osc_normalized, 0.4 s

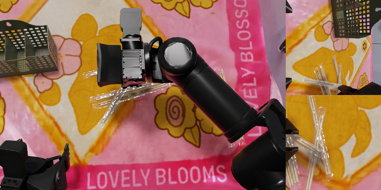R 532 25 63, 19 6 -98, 1 -100 -5, 21. L 354 229 93, 78 -13 -61, -13 -99 3, 105. Camera 206 -1 952, 29 -1 -96, -3 -100 0

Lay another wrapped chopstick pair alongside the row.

[0.025, 0.020, -0.005, 0.027, -0.019, -0.433, 0.60, 0.000, 0.000, 0.000, 0.000, 0.000, 0.000, -1.00]
